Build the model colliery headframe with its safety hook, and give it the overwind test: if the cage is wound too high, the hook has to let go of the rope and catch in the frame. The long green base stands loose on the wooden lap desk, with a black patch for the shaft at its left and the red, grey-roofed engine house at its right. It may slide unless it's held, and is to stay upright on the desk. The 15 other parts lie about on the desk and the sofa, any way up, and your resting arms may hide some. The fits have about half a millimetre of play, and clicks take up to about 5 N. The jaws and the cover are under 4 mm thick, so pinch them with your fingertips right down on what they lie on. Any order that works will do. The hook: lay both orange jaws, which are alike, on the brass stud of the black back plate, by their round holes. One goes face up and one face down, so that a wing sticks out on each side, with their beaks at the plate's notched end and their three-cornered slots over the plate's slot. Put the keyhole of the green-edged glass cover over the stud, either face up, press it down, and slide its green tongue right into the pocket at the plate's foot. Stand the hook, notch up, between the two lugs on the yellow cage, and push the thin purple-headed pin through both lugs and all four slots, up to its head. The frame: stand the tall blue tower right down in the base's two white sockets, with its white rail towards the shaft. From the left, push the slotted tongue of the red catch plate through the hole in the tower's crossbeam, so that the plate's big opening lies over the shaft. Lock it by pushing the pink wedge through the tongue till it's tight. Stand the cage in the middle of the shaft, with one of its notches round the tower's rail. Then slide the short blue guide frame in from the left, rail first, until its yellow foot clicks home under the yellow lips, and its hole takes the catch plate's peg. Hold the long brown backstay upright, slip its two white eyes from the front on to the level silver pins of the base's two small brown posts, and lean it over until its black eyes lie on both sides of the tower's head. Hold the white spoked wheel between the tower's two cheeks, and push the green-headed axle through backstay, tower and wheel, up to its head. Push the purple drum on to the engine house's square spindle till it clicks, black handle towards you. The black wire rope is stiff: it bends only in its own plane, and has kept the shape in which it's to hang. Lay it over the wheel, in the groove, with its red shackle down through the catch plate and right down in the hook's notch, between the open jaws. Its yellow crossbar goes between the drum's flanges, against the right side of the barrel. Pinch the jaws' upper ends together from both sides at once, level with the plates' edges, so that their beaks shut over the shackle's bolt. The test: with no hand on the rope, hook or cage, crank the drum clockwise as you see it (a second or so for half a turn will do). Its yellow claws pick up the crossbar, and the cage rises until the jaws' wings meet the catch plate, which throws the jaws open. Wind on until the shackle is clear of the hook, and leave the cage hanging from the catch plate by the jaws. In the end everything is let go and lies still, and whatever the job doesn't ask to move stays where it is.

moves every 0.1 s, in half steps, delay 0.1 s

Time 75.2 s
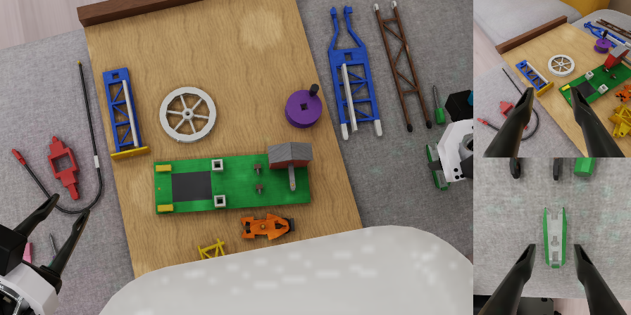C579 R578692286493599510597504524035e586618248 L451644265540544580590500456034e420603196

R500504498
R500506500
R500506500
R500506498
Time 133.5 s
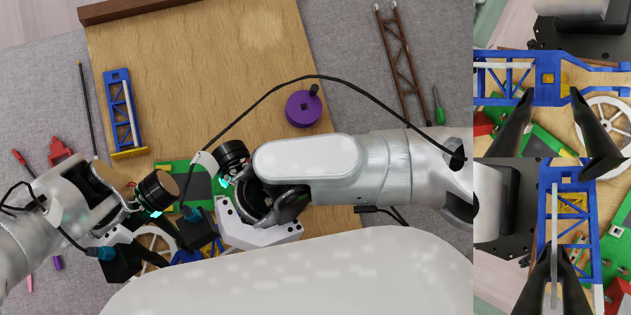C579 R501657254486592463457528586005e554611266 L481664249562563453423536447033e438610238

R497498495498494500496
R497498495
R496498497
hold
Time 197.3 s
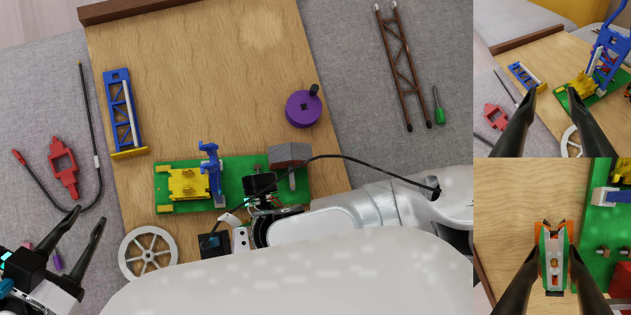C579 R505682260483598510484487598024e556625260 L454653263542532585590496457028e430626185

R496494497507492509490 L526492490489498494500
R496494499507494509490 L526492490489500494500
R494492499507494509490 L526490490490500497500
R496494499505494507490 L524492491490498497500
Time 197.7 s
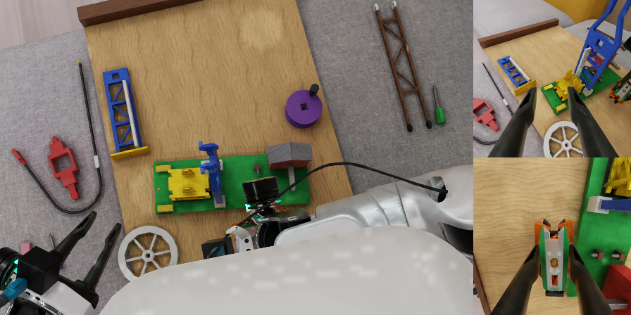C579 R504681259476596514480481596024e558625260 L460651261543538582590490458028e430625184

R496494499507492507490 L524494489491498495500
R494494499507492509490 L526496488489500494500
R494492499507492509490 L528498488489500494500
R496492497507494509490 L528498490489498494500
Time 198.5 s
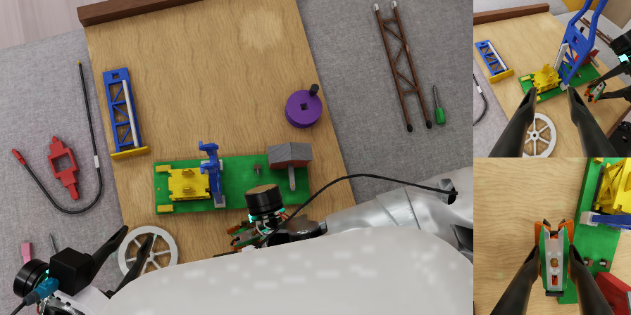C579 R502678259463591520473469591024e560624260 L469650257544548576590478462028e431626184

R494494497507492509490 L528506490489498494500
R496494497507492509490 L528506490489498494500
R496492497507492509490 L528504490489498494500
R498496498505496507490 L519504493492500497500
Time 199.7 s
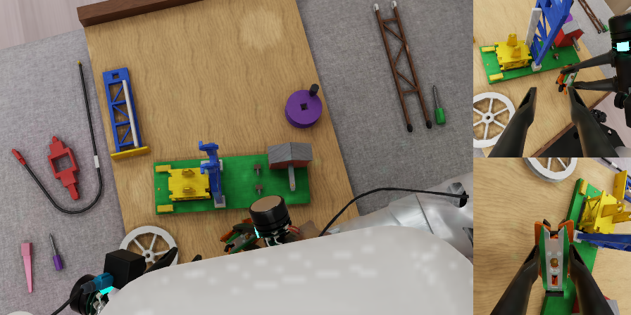C579 R499675257444579525468451581024e563624260 L483657251547560565588462472028e438635185

R496494497505494507490 L522512491490498497500
R496494497505494507490 L519512493490498497500
R496496499505494507490 L517510494493498495500
R498496500505496505490 L515510494494500497500
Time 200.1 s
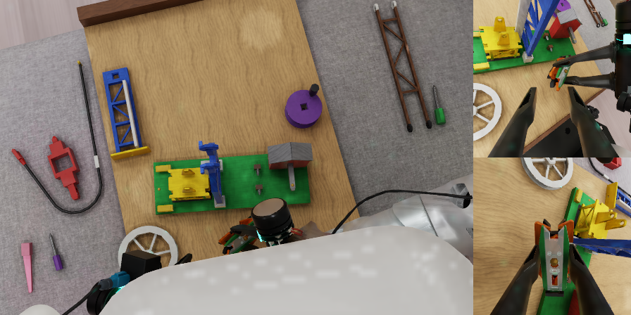C579 R498673257438575525467446578024e564624259 L487660249548563561587457476028e441637185

R498496500505498505490 L515508496494500497500
R498496498503496505490 L513506496494498497500e521512495
R496494497505492509490 L506504499e517508492
R494492497510490512490
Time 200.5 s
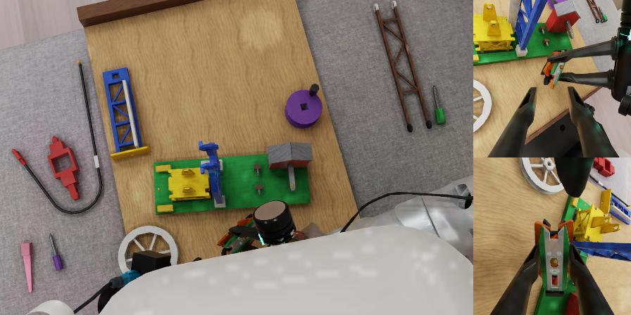C579 R497672256434571525467442575024e565624259 L490661248548565559587455478028e443639185

R494492497510490512490
R494492497508492511490
R494494499507492509490
R496494497507492509490
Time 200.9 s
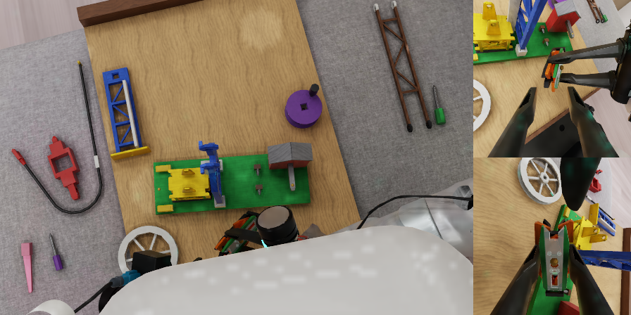C579 R496671256427563525467435568024e565624259 L490661248548565559587455479028e444639185

R496494499507494509490
R496496499507494507490
R496496499505494507490 Le511504494
R496496497505496507490 Le511504492
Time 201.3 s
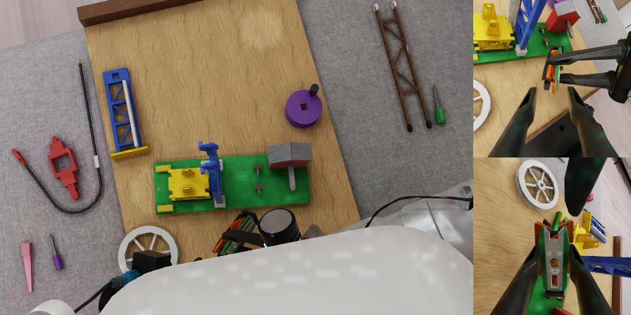C579 R495669255422557524468430563024e566624259 L490661248548565559587455478028e444639185

R498496500503498505490
R498498500503496505490
R498496500505496505490
R498496500505496505490
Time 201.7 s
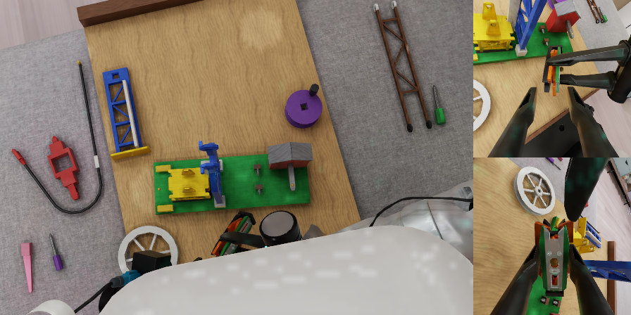C579 R494668255418553523469426560024e566624259 L490661248548565559587455479028e445639184

R498496500503496505490
R498496500503496505490
R498496500505496505490
R498496500505496505490
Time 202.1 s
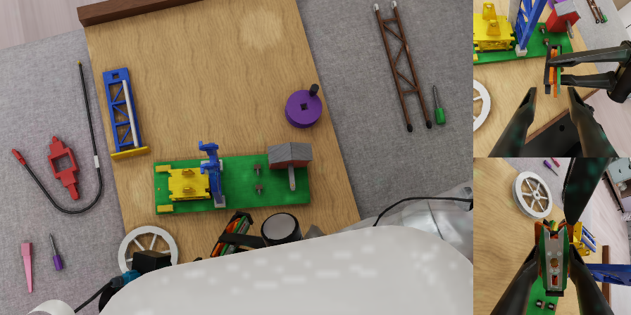C579 R494668254416549522470424557024e566624258 L490661248548565559587455479028e446640184

R498496500505496507490
R498498500505496507490
R498500500
hold
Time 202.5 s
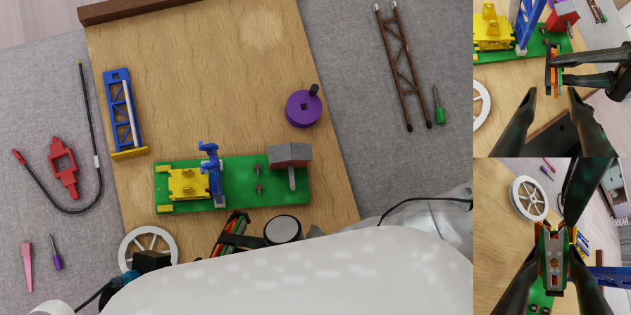C579 R493667254413545521472420554024e566624258 L490661248548565559587455479028e446640184

hold
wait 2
L502502500
L504502501
L504502501
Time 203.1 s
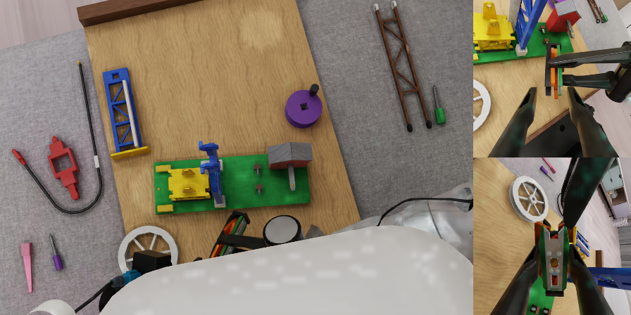C579 R493667254413545521472420554024e566624258 L490662248548565559587455479028e446640184

L504504503
L504504503
L504502503
L503502505
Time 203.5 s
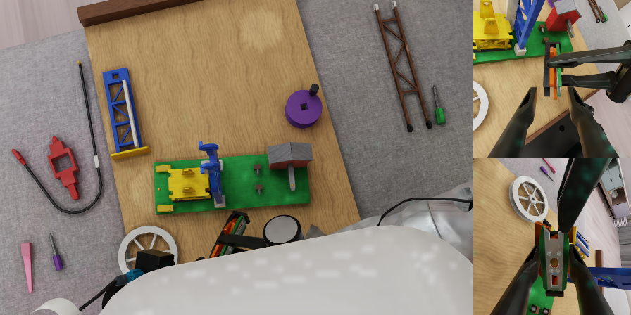C579 R493667254413545521472420554024e566624258 L491662248548565559587455479028e447640184

L503502505
L504504503
L504504503
L504502503
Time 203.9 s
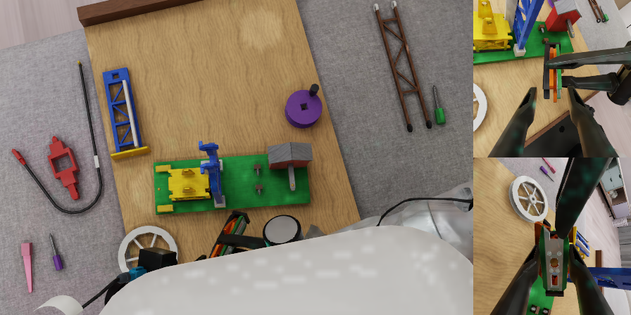C579 R493667254413545521472420554024e566624258 L491663249548565559587455479028e447641184

L504502503
L503502505
L503502505
L504504503
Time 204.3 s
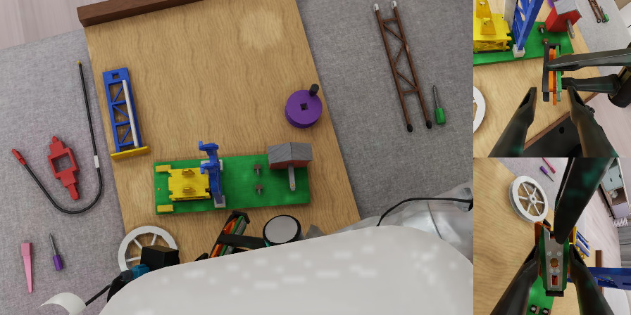C579 R493667254413545521472420554024e566624258 L492664250548565559587455479028e448641185

L504504503
L503502505
L501500504
L502502502
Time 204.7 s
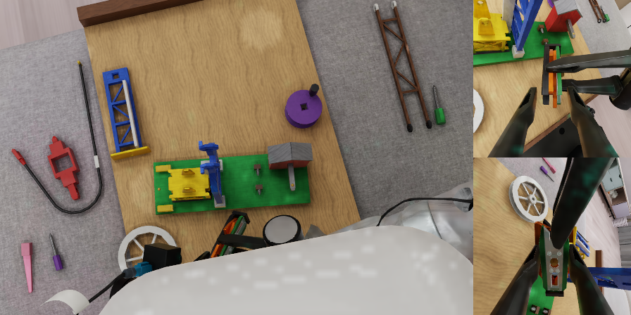C579 R493667254413545521472420554024e566624258 L492664250548565559587455479028e448642186

L504504503
L503504505
L503502505
L503502505
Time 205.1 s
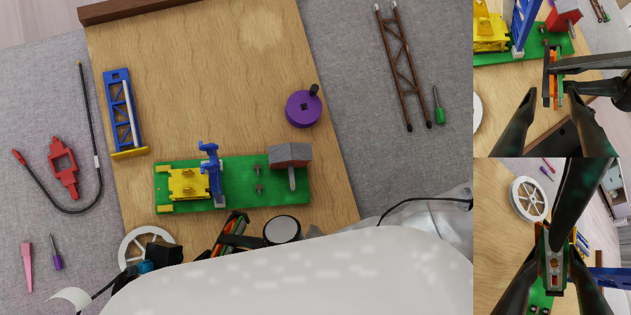C579 R493667254413545521472420554024e566624258 L493665251548565559587455479028e449642186

L503502505
L504502503
L504502503
L504502503
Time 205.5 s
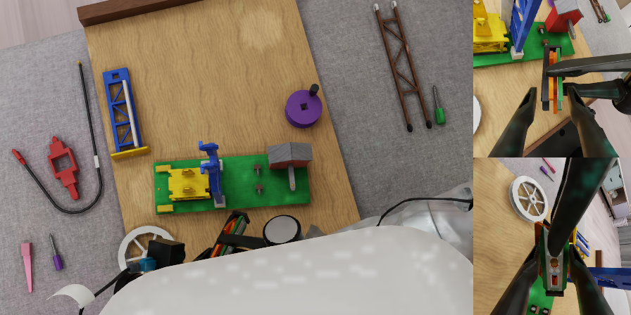C579 R493667254413545521472420554024e566624258 L493666251548565559587455479028e449643187

L503504505
L503504505
L503502505
L504502503
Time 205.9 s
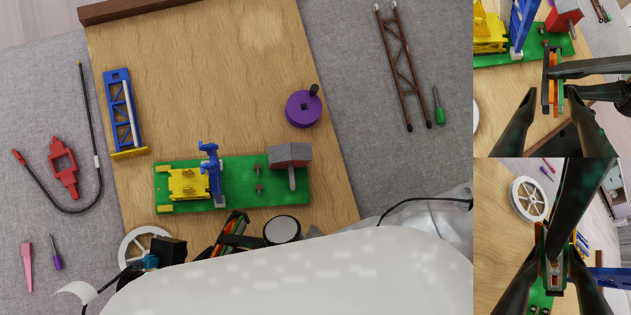C579 R493667254413545521472420554024e566624258 L494666252548565559587455479028e450643187

hold
L502500502500500500471
L502500502502500500471
L502500500502500500483
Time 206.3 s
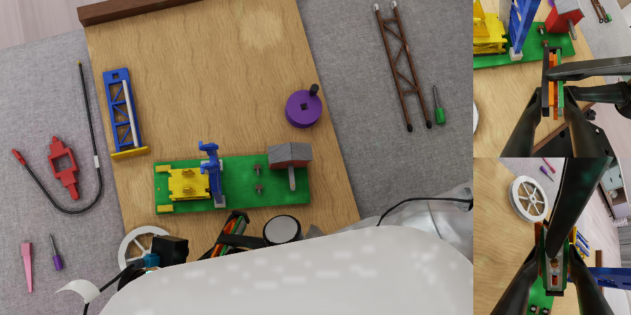C579 R493667254413545521472420554024e566624258 L494667252548565559587455479017e450643188

L500500500500500500483
L500500500500502500483
hold
hold
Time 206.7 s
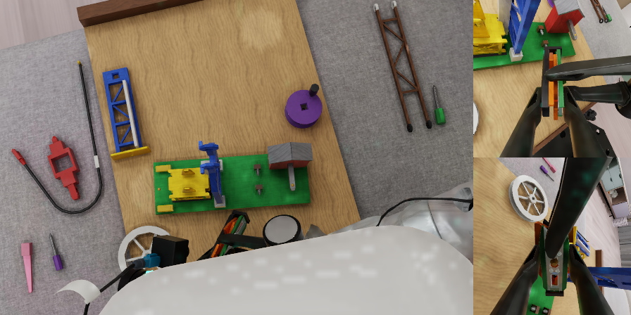C579 R493667254413545521472420554024e566624258 L494667252548565559587455478017e450643188

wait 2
R500500500500500500514
R500500500500500500509
R500500500500500500507
hold
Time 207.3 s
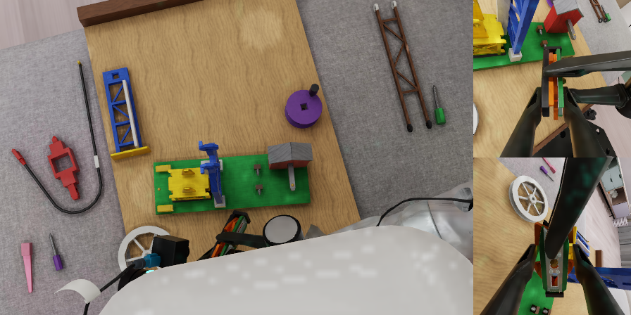C579 R493667254413545521472420554033e566624258 L494667252549564559587455478017e450643188

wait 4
R510494498
R521490495
R529490498498500500500
R528488500498502502500
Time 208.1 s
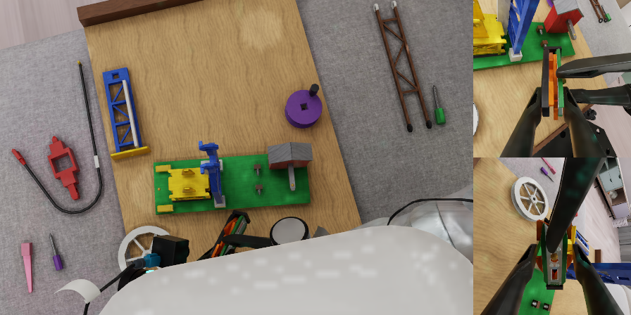C579 R496665253413545521472421554033e569623258 L494667252549565559587455478017e450643188

R528488500498504502500
R527490498496504501500
R526492504491506505500 L500498500502502500490
R527494508489510508500 L500498502506506503490
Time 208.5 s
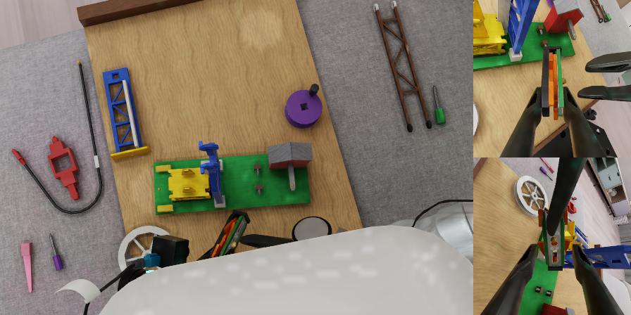C579 R501663253413544521475422557033e574620257 L494667252549565559587455478017e450643188

R529496510487514508500 L500496502508508503490
R521498507489510506500 L498498500506506503490
R521498507489510506500 L498498502510510503490
R525498512487512508500 L497496504513514506490
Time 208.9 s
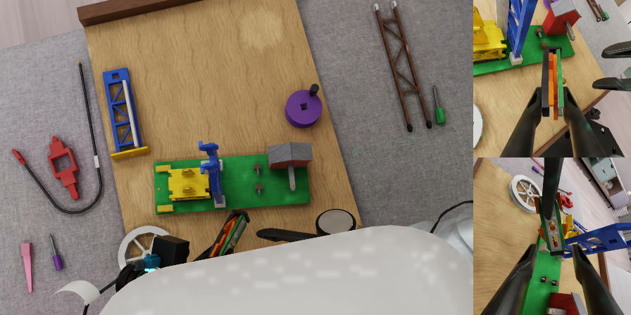C579 R506662255412540524484426565033e579619254 L494666253550563560586458471017e448643188

R527498512484514510500 L495496503515516508490
R521498511489512508500e521502479 L498496502511512506490
R521498509489510506500e522502477 L498498502512512504490
R527500510487512508500 L498496502513516506490
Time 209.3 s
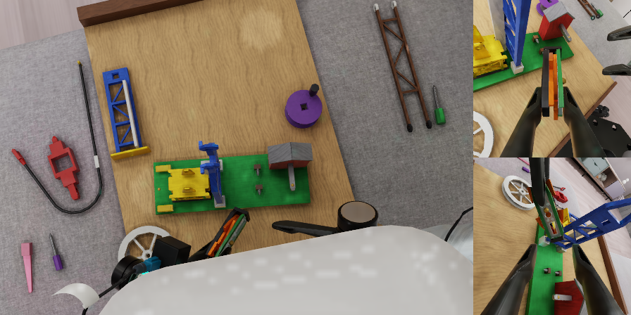C579 R510661257411537528494431573033e583619251 L493665254553559561585465460017e446641189

R528500512484514510500 L496496501515516508490
R521500509489512506500 L498496502512512504490
R521498511489510506500 L498498502510512503490
R525496512486512510500 L497496504513514506490
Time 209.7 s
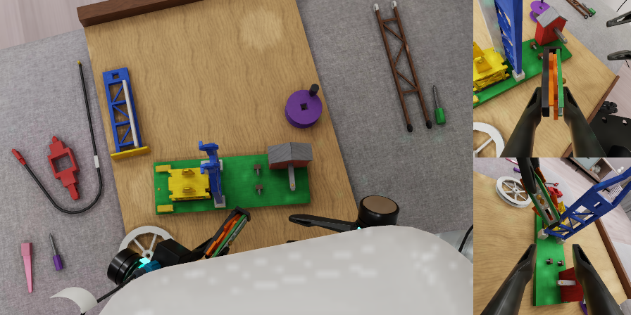C579 R515661259411534531504439579033e586618248 L492664254557556561581473448017e443640190

R530498513484514510500 L497496504515516508490
R523498509489512506500 L498496502511512506490
R521498509489510506500 L498496502512512504490
R525498512486512510500e515498478 L498496502513514506490
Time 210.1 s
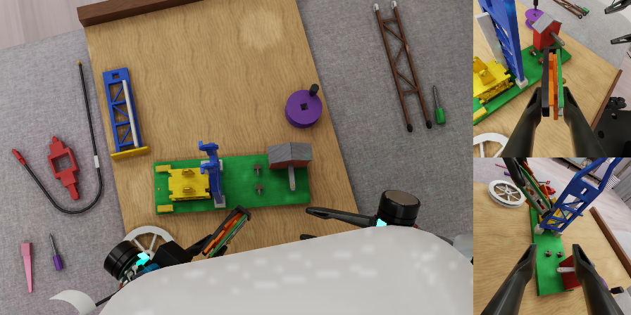C579 R520660261412531535515447584033e589616246 L492663255560552560577482439017e441639192

R528500512485514508500e515498478 L496496501515516508490
R523500508489510506500 L498498502511512506490
R521498509489510506500 L498498502509512505490
R525498512485512508500 L498496502513514506490
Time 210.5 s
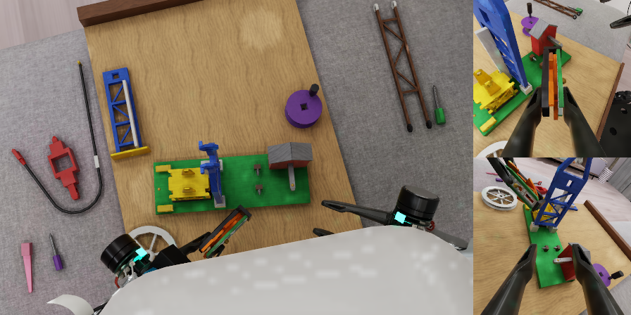C579 R524659263413529540525457587033e591615243 L491663255564550559571492430017e439638193

R529498510484514510500 L495496503515516506490
R521500507489510506500 L498498502510512503490
R521500509489510506500 L498498502509512505490
R525498512486512510500 L498496502513516506490
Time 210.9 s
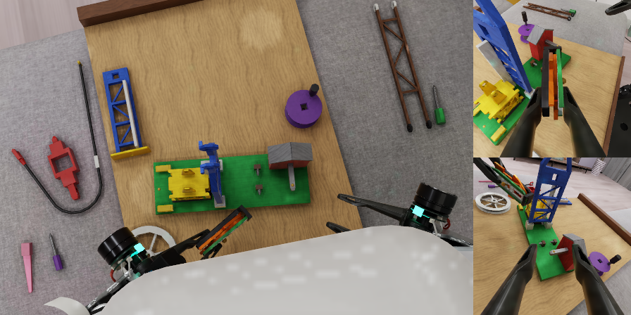C579 R529658265414527544535467588033e593614241 L491662256567547557564501423017e437637194

R528498512484514510500 L496496501515516506490
R521498509489510506500 L498498502511510506490
R521498507489510506500 L498498502511512506490
R527498510487512508500 L498496502513516506490
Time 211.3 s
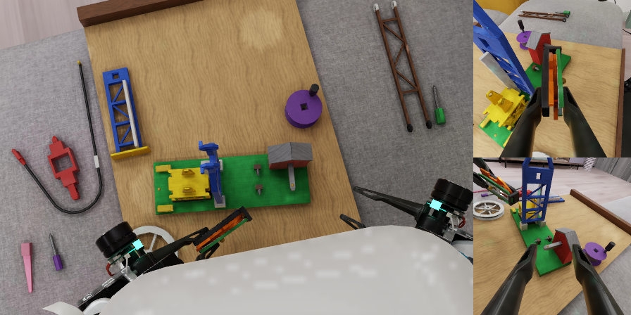C579 R533658267416526549544478587033e594612240 L490661256571544555556511418017e436636196

R528498512484514510500 L496496501513516506490
R521498509489510506500 L498496502509512505490
R521498509489510506500 L498498502511512506490
R527498510486512510500 L498496502515514506490
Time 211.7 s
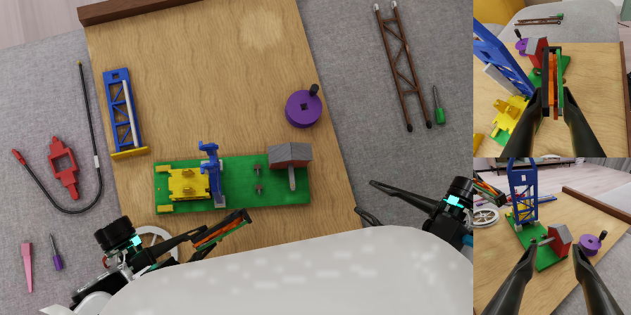C579 R538657269419525553552490585033e595611238 L490660257574543552547521415017e434635198

R529498510484512510500 L496496501515516506490
R521500509489510506500 L498498502509512505490
R509500505496504501500 L495496503513516508490
L495494503521524509490
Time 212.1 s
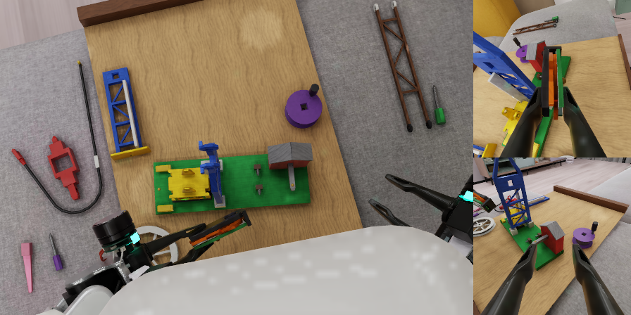C579 R542657271421525556558500581033e596609237 L489659257578541548537532413017e433634200

L493494505525526512490
L493494503525526512490
L493494503525526512490e484478528
L493494505525526512490e483478530
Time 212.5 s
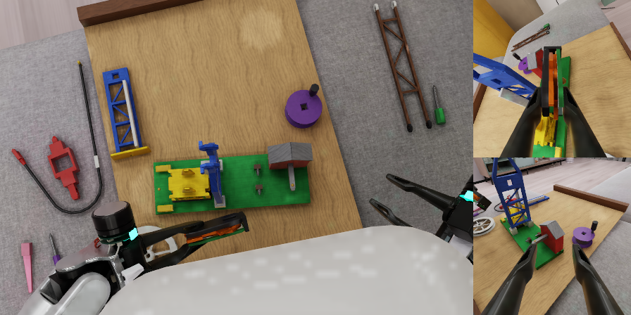C579 R542657271421525556558500581033e596609237 L488658258583539540518550415017e432632204

L491494507527526512490
L493494507525526512490
L493494505523526511490
L493494505523526511490
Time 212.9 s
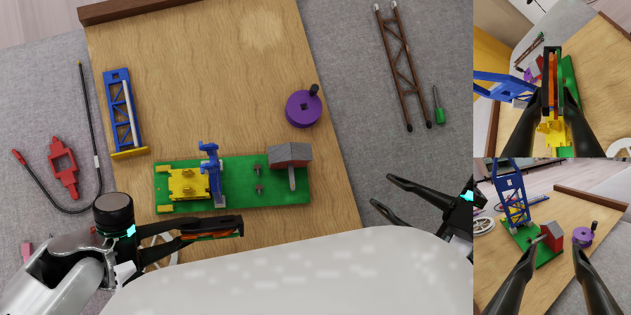C579 R542657271421526556558500581033e596609237 L486657259586540531497566425017e430629209

L493494507525526512490
L495494507525526512490
L495494507523526511490
L495494507522526513490e498482528
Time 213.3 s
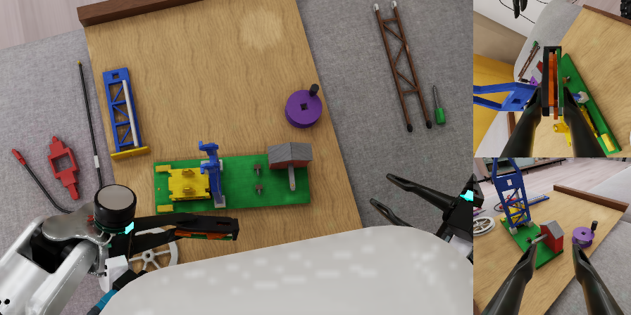C579 R542657271421526556558500581033e596609237 L485656260588543521477576440017e429627214

L495496507524526514490e498482528
L493496509524528514490
L495496509522528513490
L497496510522526513490
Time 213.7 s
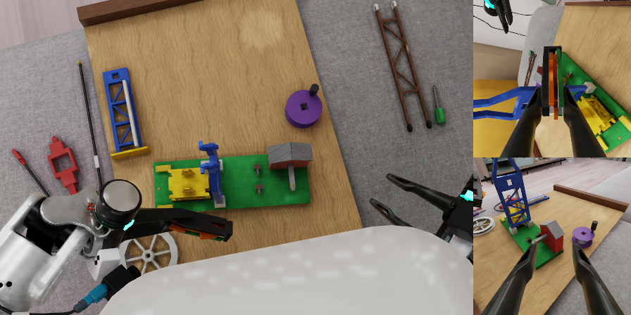C579 R542657271421526556558500581033e596609237 L484655261586549511459582460017e429624219

L495496507523526511490
L495496507523528511490
L495496509522528513490
L497496510522528513490
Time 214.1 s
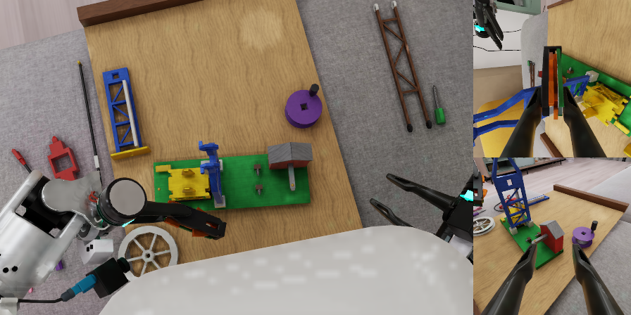C579 R542657271421526556558500581033e596609237 L482654263583556503445582484017e430622223

L497496510522526513490
L495496507522526513490
L495496507520528513490
L497496510520528513490
